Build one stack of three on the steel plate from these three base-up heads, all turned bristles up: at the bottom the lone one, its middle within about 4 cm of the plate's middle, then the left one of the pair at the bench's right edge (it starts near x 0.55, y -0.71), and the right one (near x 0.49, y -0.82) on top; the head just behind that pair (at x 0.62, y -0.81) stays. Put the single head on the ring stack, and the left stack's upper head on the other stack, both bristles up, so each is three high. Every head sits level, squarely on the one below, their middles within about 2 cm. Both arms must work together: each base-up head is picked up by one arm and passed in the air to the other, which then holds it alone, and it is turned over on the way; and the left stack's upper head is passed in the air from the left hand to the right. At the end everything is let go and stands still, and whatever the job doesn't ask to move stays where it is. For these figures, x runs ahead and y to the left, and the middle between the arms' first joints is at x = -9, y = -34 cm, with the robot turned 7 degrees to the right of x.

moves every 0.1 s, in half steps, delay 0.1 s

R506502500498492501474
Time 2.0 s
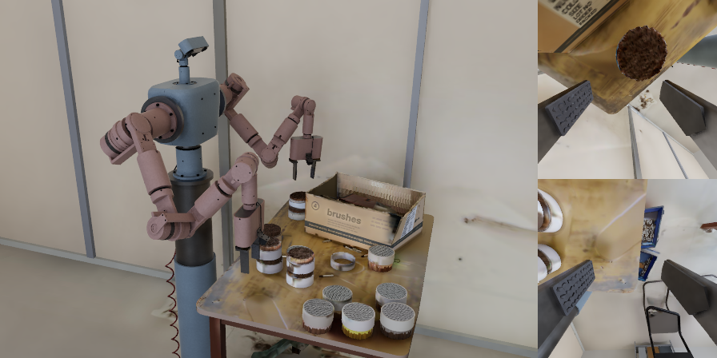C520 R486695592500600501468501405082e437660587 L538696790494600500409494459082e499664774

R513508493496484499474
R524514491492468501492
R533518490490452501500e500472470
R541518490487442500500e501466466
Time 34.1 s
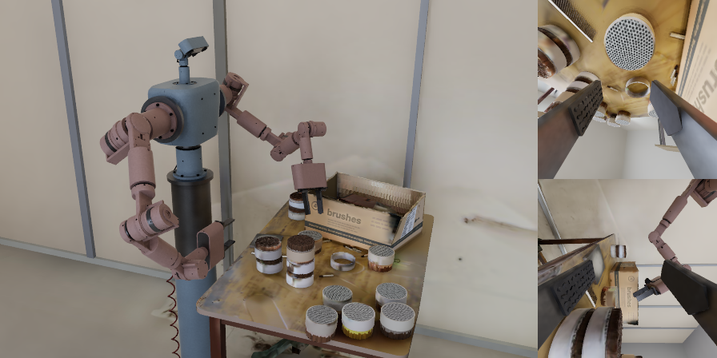C520 R465708682544502590502400501081e407654566 L544701696515591461582510556057e510663783

R503552626496510506500 L515548435542518464500
R512552623493512505500e473586590 L512540443535514468500
R516548615493512505500e470578594 L504526458524512479500
R516546605493510505500 L502516470514508486500
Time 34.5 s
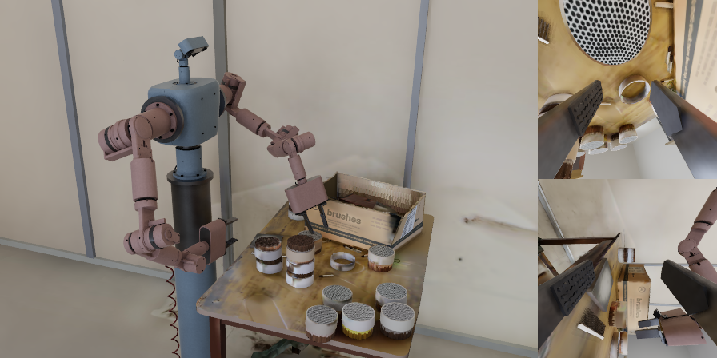C520 R466719707551507586504400505081e404671583 L547711684535592485586475543057e507653764

R511532579495506504500 L504508486508504493500
R507520550499506503500
R502508525
R499502509
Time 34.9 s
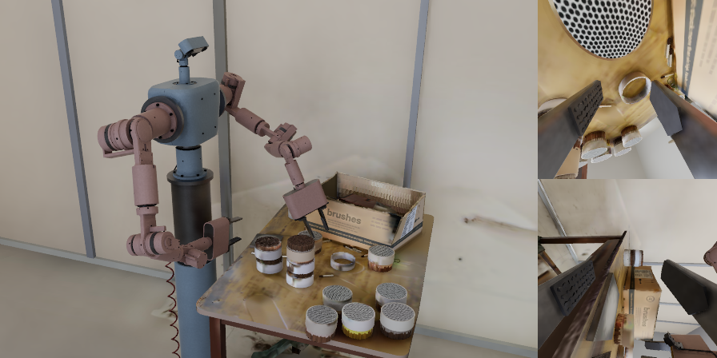C520 R469725721556510583506401508081e401680596 L548712682539591489586468540057e504650759

hold
hold
L501518502
L501538502
L498560505
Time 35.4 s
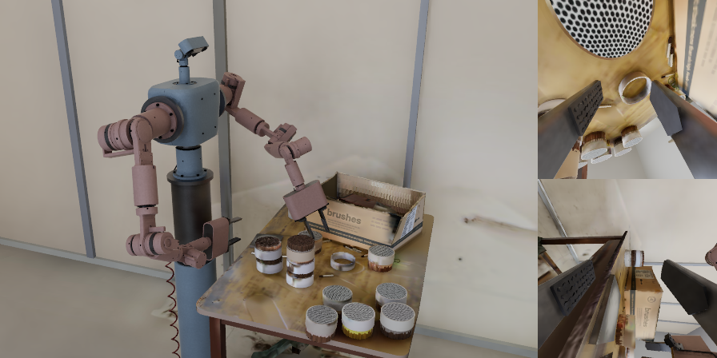C520 R468726722556510582507401508081e401680597 L548714681539591488586468540057e503651759

L500574506
L497562516
L491542522
L485522531
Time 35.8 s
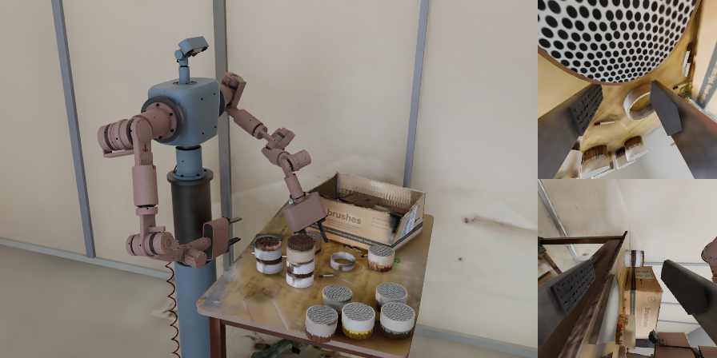C520 R468726722556510582507401508081e401680597 L547727683539591488586468539057e501656761

L481508536504500499500
L476504547510500499500
L471504555510502499500
L472504559510500499500
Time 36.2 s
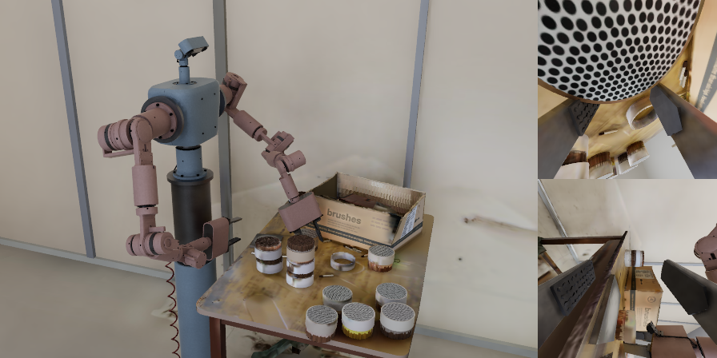C520 R468726722556510582507401508081e401680597 L543728690540591491586466537057e500661767

L475506562510498499500
L479504561508496499500
L480504562508494499500
L482504562506492500500
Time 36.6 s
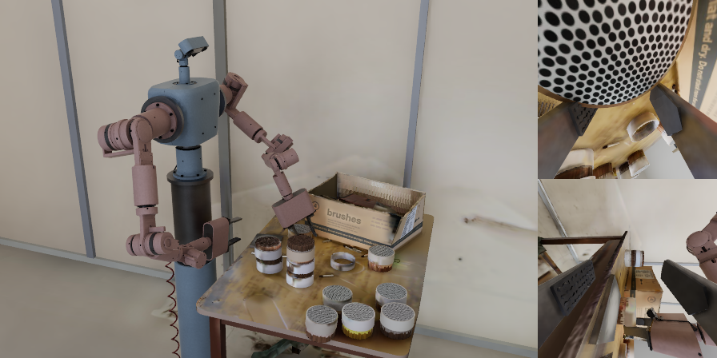C520 R469726722556510582507401508081e401680597 L538729703541591498585463536057e500666774

L484504561504488499500
L484502561500484500500
L481502560498484501500
L477502559496480501500
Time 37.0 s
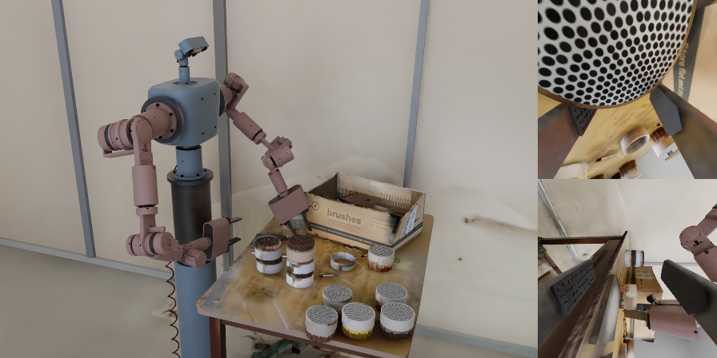C520 R469726722556510582507401508081e401680597 L534729715541591503581462544057e499671780

L473500556494478500500e474532535
L468500552494478500500e469532532
L460502548492476501500
L458502543491476499500
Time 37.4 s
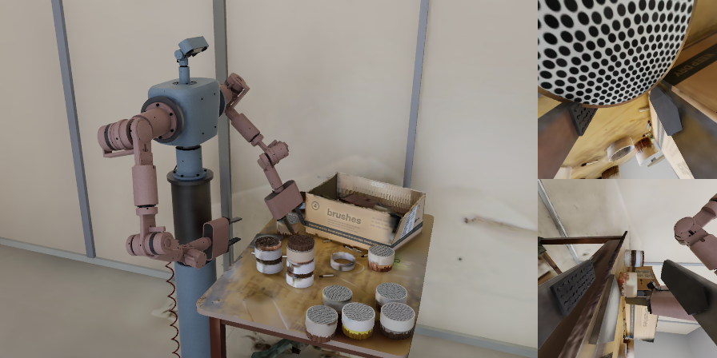C520 R469726722556510582507401508081e401680597 L529729727541591506573464559057e495677788

L455500541489478500500
L451498536490480501500
L448500533490480501500
L456500526492484501500
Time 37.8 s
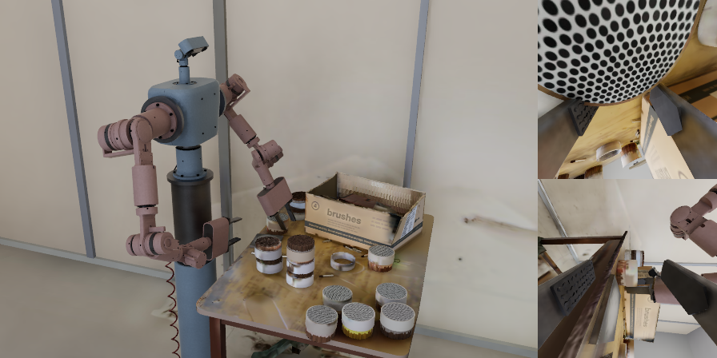C520 R469726722556510582507401508081e401680597 L519728735540592505562469572057e488682793

L464500519494488500500
L474500516496490501500
L479500512498492501500
L491484505
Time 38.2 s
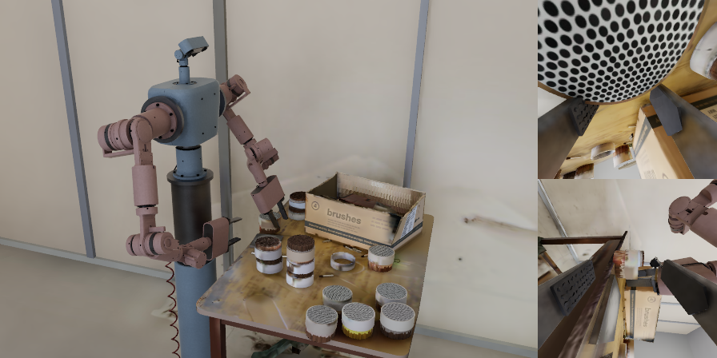C520 R469726722556510582507401508081e401680597 L512728738539592505555473579057e484684795

L500466500
L507442483494500506500
L510424469487500511500
R508502512 L513424440473496525500
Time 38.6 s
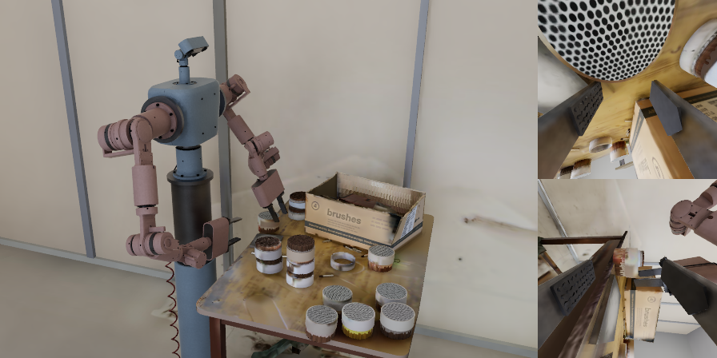C520 R469726722556510582507401508081e401680597 L512719738536593503554476581057e486682792

R517504524 L515434416461494539500
R531506546 L517434409454494544500
R542508564 L518432409450494545500
R544506571 L519432421445492541500
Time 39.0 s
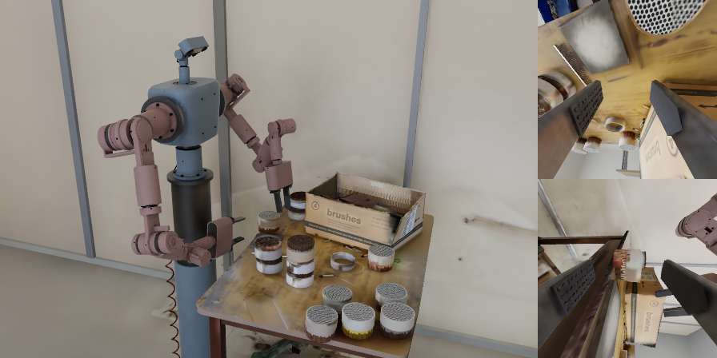C520 R473728728556511582507401509081e404682603 L515705721509597477552515584057e490677784

R544508571 L521430433441488538500
R535504556 L521434446439486532500
R523500541 L520438455439484530500
R512500521 L520442465438482528500
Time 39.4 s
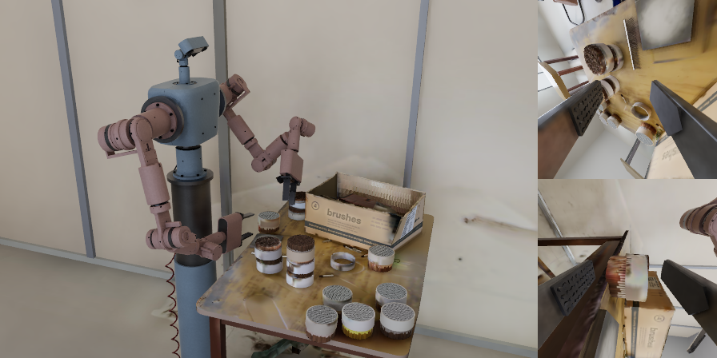C520 R481729741556511582507401508081e411684616 L519690707490577437537562569057e487677784

R505498507 L521444469435482527500
L521446476435480525500
L520444478435478525500
L517450481442480523500e428516500
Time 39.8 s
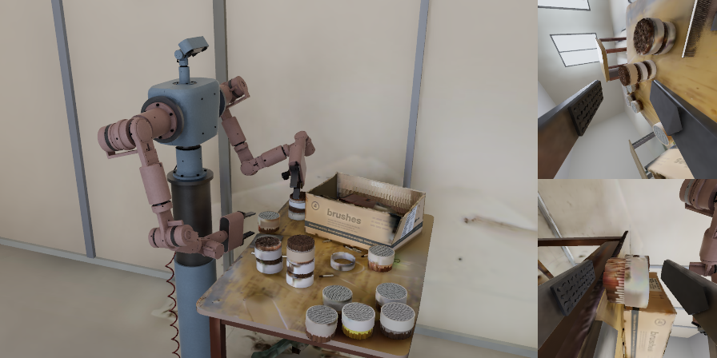C520 R482729743556510582506401508081e413684618 L524677700490536407516593535057e474682786

L515456484448484521500e438510499
L512470492463488515500
L506480494476492511500
L501490496489498504500
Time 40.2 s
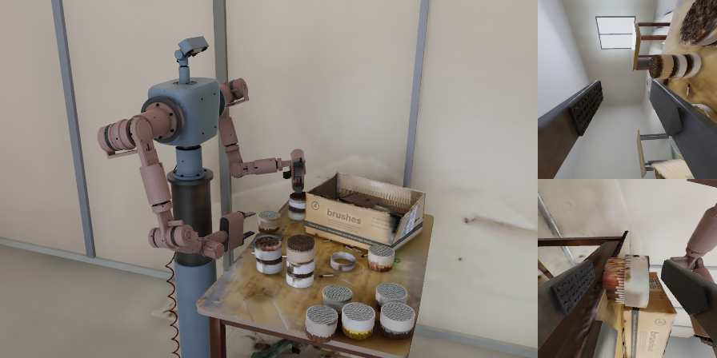C520 R482729743556510582507401508081e413684618 L527669697497503400502600503057e463684785

Le500504511
Le500504513
hold
hold
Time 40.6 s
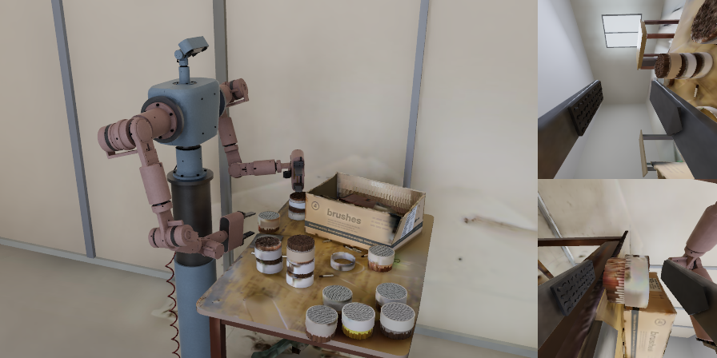C520 R482729743556510582507401508081e413684618 L528667697498500400501600500057e462684785

hold
R510502511 L501502502500498500526
R520504520 L501500502500500500526
R532502537 L500500500500500500508
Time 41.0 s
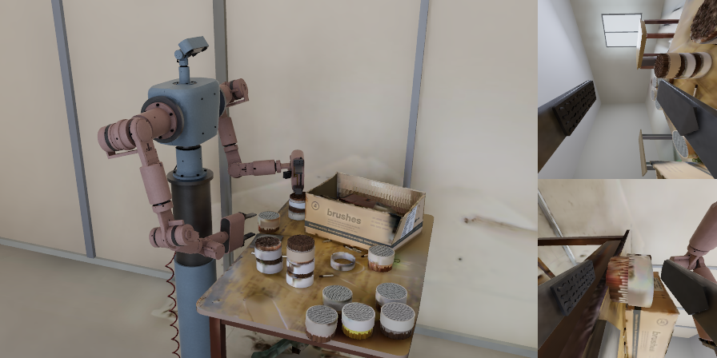C520 R483730743556511582507401509081e414684620 L528668697499500400501600500078e461685785

R541500549 Le504508522
R533496546 Le506510528
R524494536
R511496519
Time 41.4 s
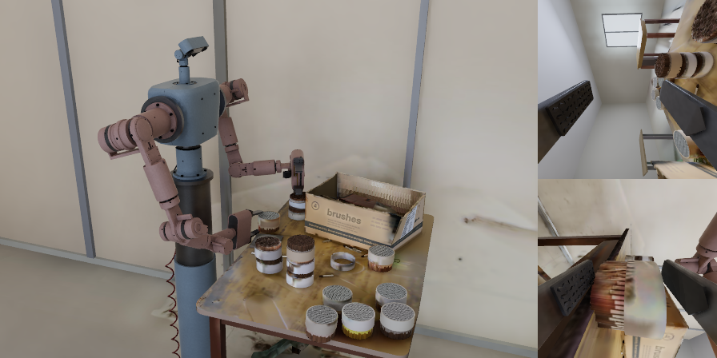C520 R490731751556511582507401509081e419683628 L528667697499499400501600499082e462686788

R503498508
hold
hold
hold
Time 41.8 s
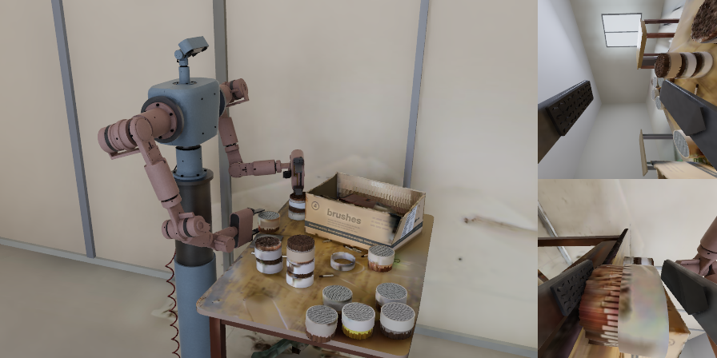C520 R491730754556511582507401508081e421683631 L528667697499500400501600499082e462686788

hold
R500500500500500500460
R500500500500500500460
R500500500499500498460
R500498500499500498460
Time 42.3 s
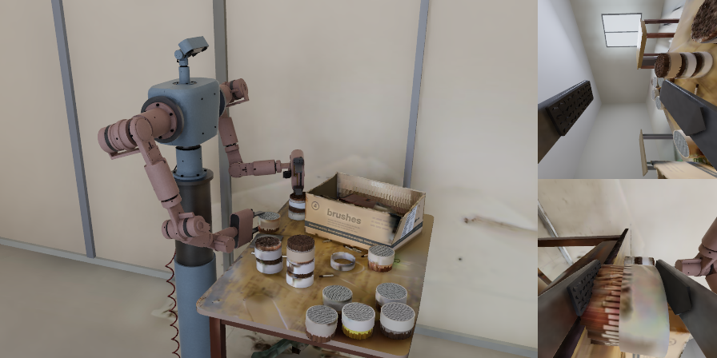C520 R491731753556511582507401508063e421683631 L528667697499499400501600499082e462686788

R500498500500500500460
hold
hold
hold
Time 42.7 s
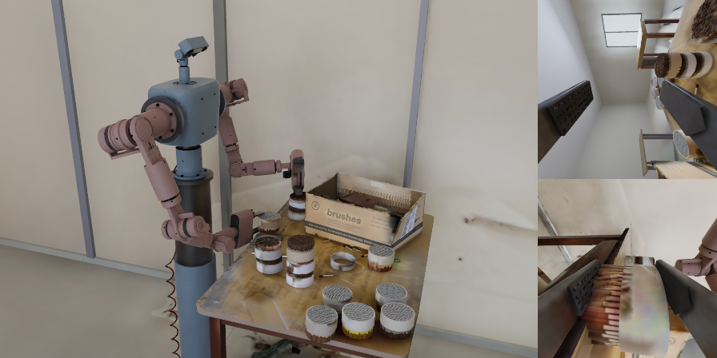C520 R491731753556511582507401509063e420683630 L528667697499499400501600499082e462686788

hold
R498482501
R496462501
R496442489502500506490
R493430475503498514490
R495434438509498531490
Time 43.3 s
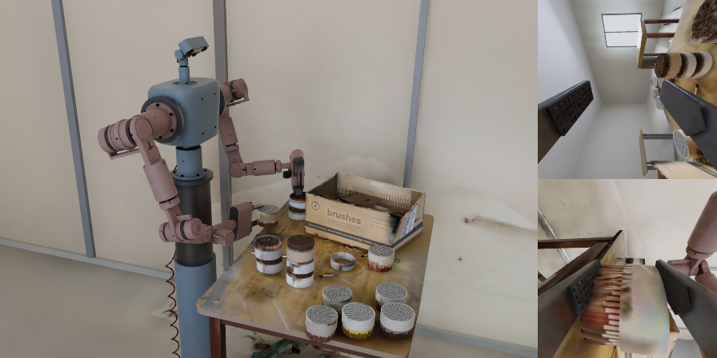C520 R490721753555512583510401508063e420682623 L528667697499499400501600499082e462686788

R498448405512500545490
R502450391514498552490
R503446384516498558490
R503442384514498557490
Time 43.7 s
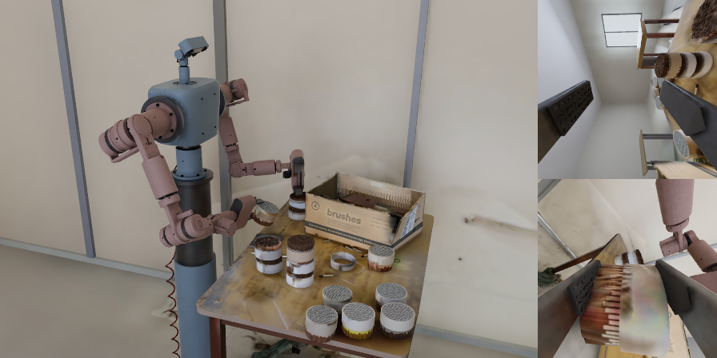C520 R488708735548520586545411496063e428670600 L528667697499499400501600499082e462686788

R503442384514498559490
R505440383515498560490
R507440383514496559490
R509438388516496556490
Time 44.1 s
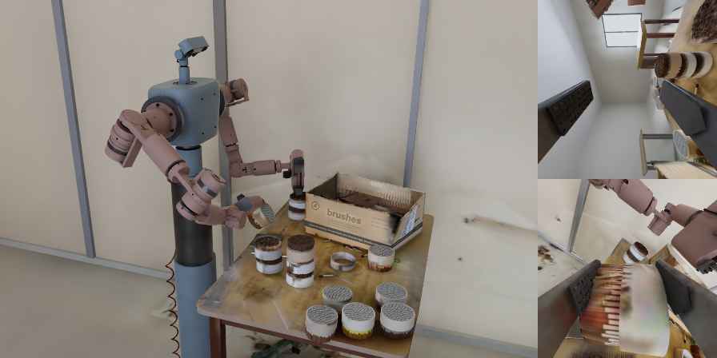C520 R487696711534528590582445486062e446636580 L528667697499499400501600499082e462686788

R509442393516496558490e540328500
R518442402520498557490e519376506
R523446405521500558490
R533452414521504560490
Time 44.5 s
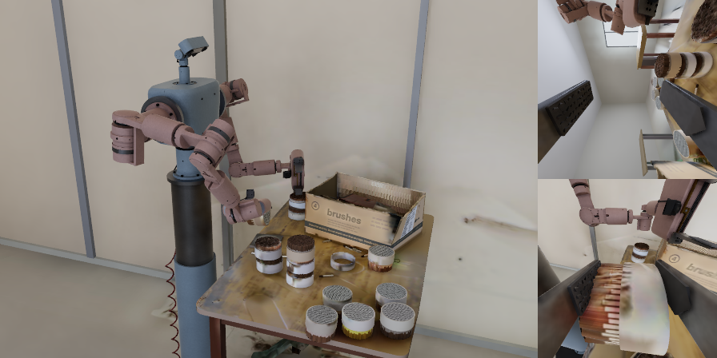C520 R490683690521526594598493480062e456603579 L528667697499499400501600499082e462686788

R537454425523506560490
R546460439526510561490
R553464447528512560490e498522494
R562472459528516560490e498536494
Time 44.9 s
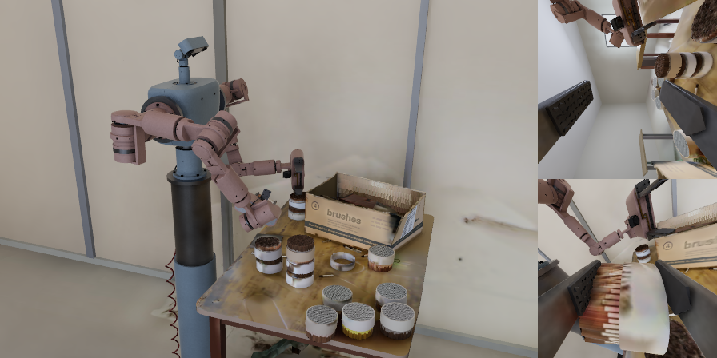C520 R499673675517516597587543478062e458597581 L528667697499499400501600499082e462686788

R568476470530518559490
R577482483530520559490
R580488493529522558490
R587492505529524558490
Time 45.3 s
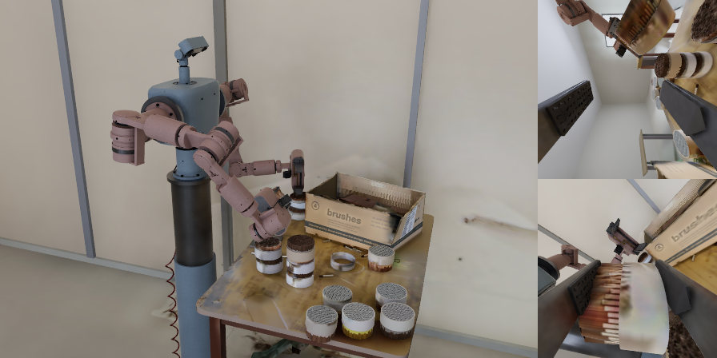C520 R514669669526504596554582482062e459604582 L528667697499499400501600499082e462686788

R591498512527526558490
R586500514524524551490e504522511
R577498513521520546490e503516509
R554500508513514531490
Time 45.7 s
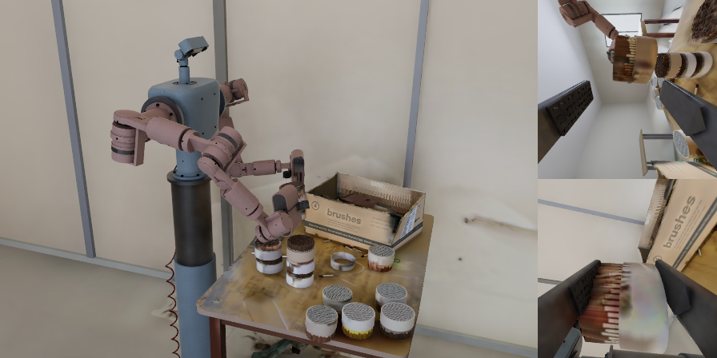C520 R532668671543500590512599494062e461609585 L528667697499499400501600499082e462686788

R536498504508510516490
R516498503505504509490
R504500501
hold
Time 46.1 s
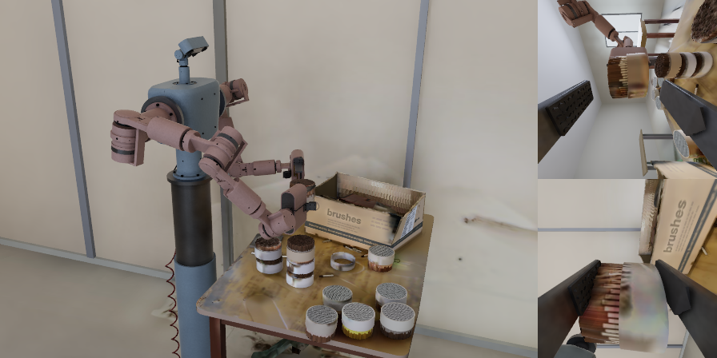C520 R539668672548500588500600500062e461610586 L528667697499499400501600499082e462686788

hold
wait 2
L503502484
L504504469
L507504449
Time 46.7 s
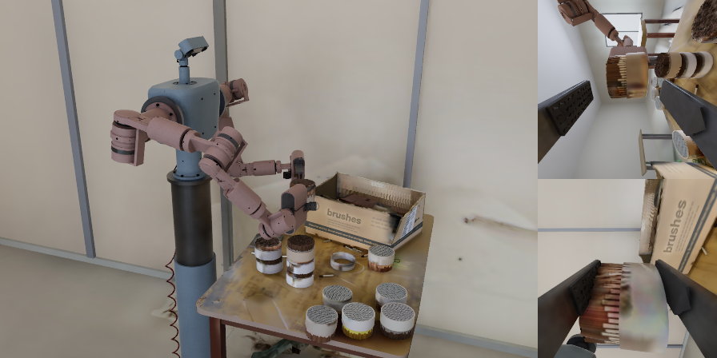C520 R539668672548500588500600500062e461610586 L528668695499499400500600499082e462685788

L507506432
L503502442e513496489
L500498458e513500502
L499500479
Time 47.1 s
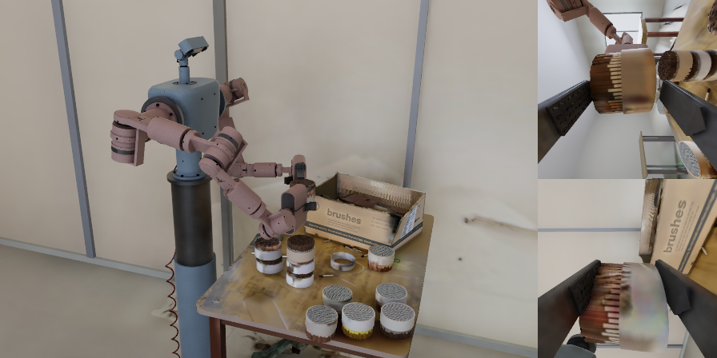C520 R539668672548500588500600500062e461610586 L529669683499499400501600499082e464684783

L500498494
hold
hold
L500500500500500500460
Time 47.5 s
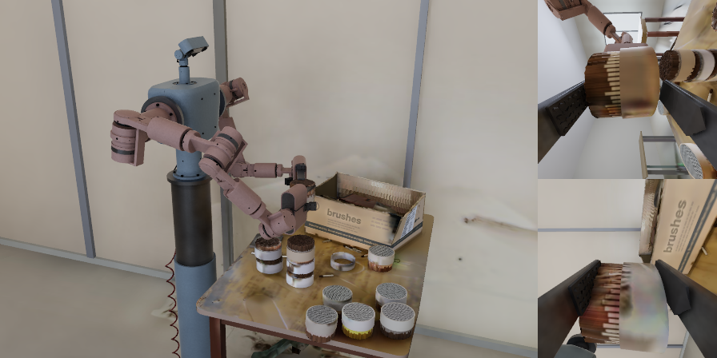C520 R539668672548500588500600500062e461610586 L529669681499500400501600500082e465684784

L500500500500500500460
L500500500500500500460
L500500500500500500460
L500500500500500500460
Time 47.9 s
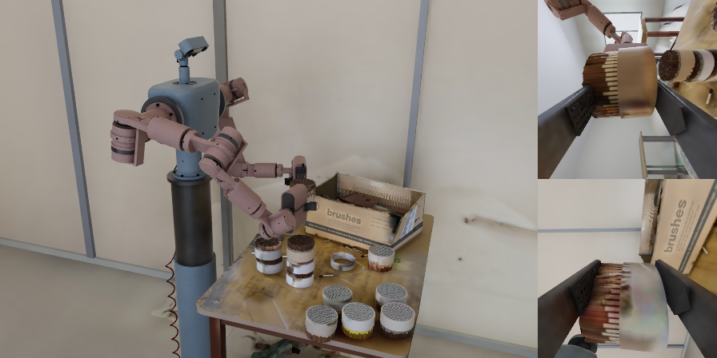C520 R539668672548500588499600500061e461610586 L529669681499500400501600500060e465684784

hold
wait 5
R500500500500500500521
R500498500500500500521
R500500500500500500514
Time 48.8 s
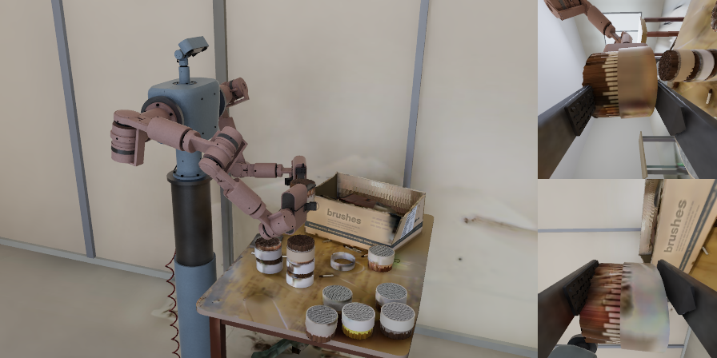C520 R539668672548500588500600500074e461610586 L529669681499500400501600500060e465684784

hold
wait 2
R501500485
R501500468
R506504439495504498500
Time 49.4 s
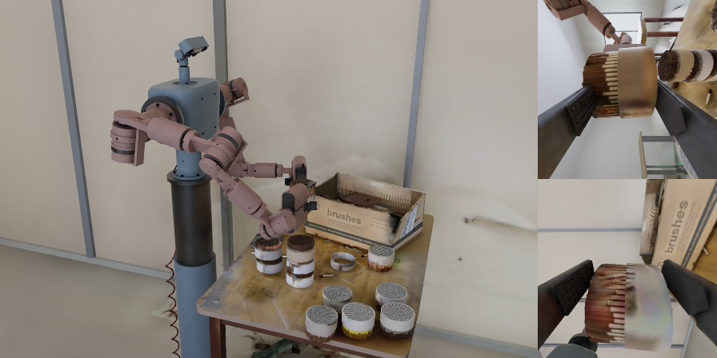C520 R539667671548499588500600501081e461610586 L529669681499500400501600500060e465684784

R509510418490508495500 Le509506520
R521526422471518485500 L491512512504502501490e505512532
R533540431456526477500 L482528521508504499490
R539544431451530477500 L463552541515504499490
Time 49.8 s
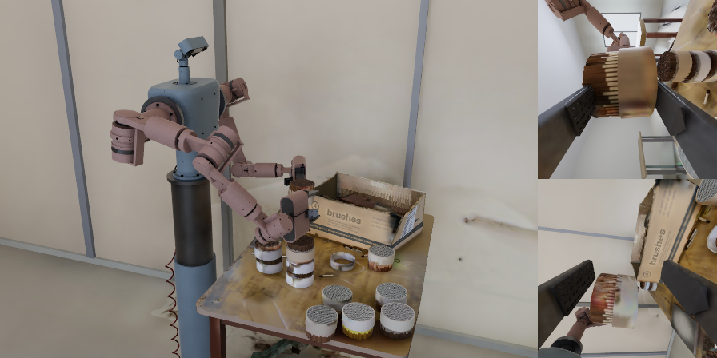C520 R542672656556508583509598484081e457607580 L528670683498501400500600501060e465685788

R541544430449532476500 L446574557521506499490
R539544431448528478500e459504457 L437588569525508498490
R540548428446526481500e456524459 L433594575527510497490
R543546425442520487500 L432598577527510497490
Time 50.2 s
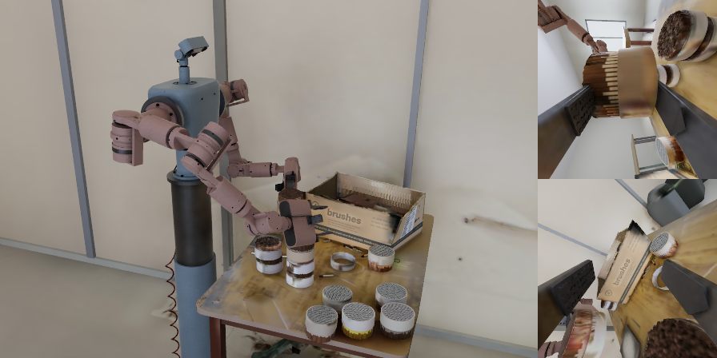C520 R551682642575526561519580443081e451605573 L517685695493516402502599516060e459689798

R541552424442516493500 L430598578527510499490
R543552425437508497500 L435590574527508499490
R542552428438506505500 L439584568525508498490
R541552430436500510500 L456560550516506498490
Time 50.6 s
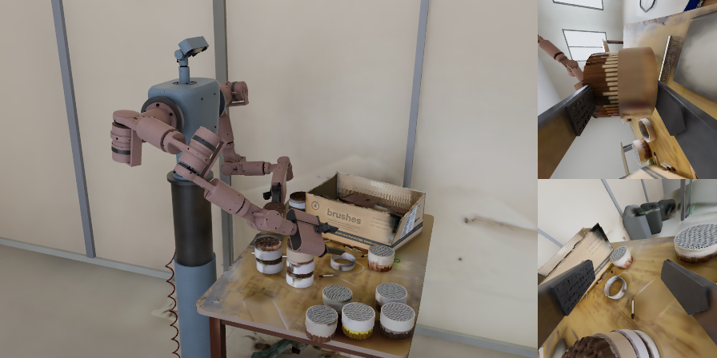C520 R560693626581545537517543411081e448607571 L503704710487535407506594534060e451691811

R539548431441498514500 L472540533511504500490
R540546435436492516500 L486518515e488500502
R540544439435490521500 L497506503e494500494
R538536451445492519500e559488581
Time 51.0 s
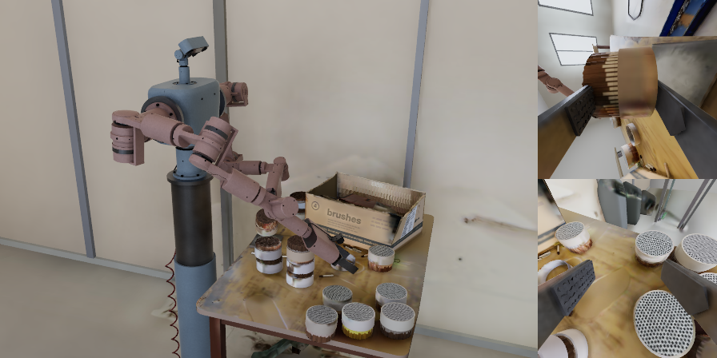C520 R568704610574566513518498402081e457604580 L498712716485542410507591541060e447690816

R530534460459498517500e544512569
R520526474468496511500
R514516485481496507500
R506508494491498505500
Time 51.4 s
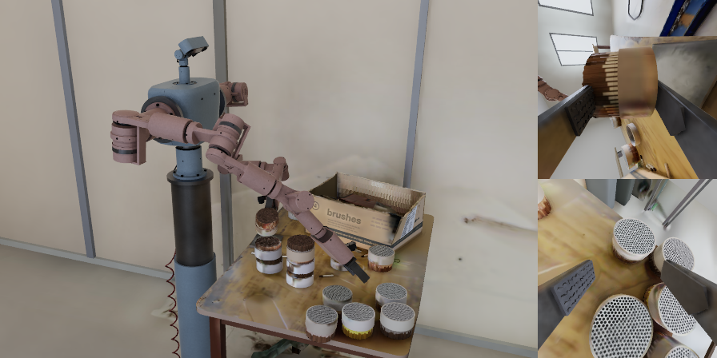C520 R574710602567574495524472407081e465604593 L498712716485542410507591541060e447690816

hold
hold
hold
hold
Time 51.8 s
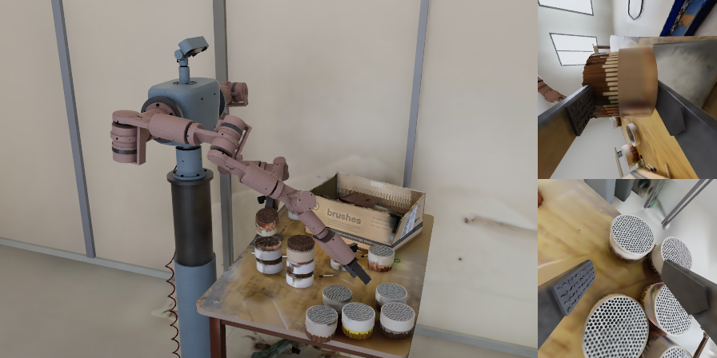C520 R574711601565575493524470408081e466605594 L498712716485542410507591541060e447690816

L499510496
L499522492
L499534490
L496542489
L497534492
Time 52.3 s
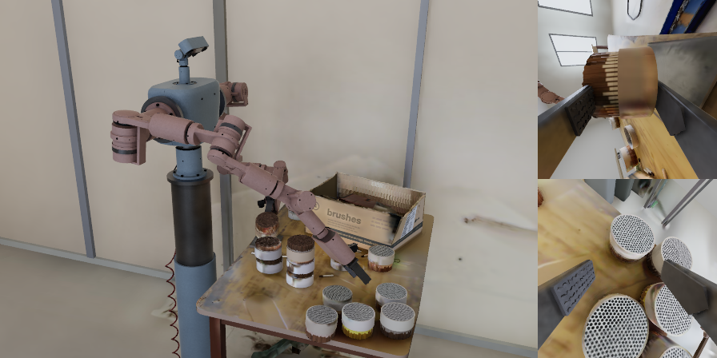C520 R574711601565575493524470408081e466605594 L498717714484542410507591541060e447690815

L499522498
L500510500
hold
hold
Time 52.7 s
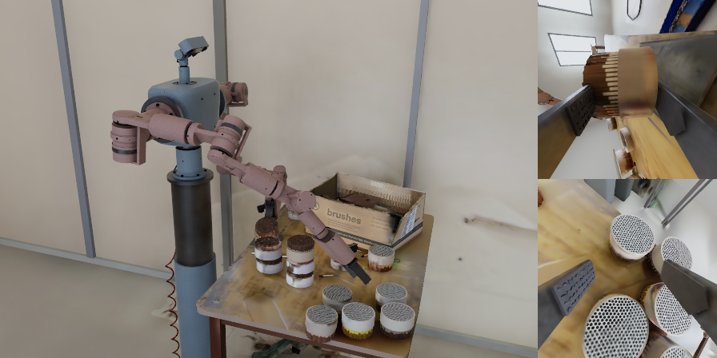C520 R574711601565575493524470408081e466606594 L498721714484542410507591541060e446690815

hold
R498518501500500500474 L500500500500500500522
R498536501500500500474 L500500500500500500522
R494558502500500500493 L500500500500500500515
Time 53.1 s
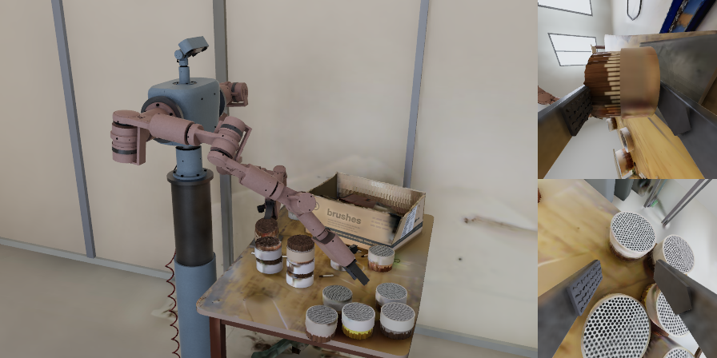C520 R574713600565576493524470408059e466608595 L498721714484542410507591541073e446690815

R492574503
R485562499 L500502506
R478542497 L502504512
R470518494501500502500 L504506518
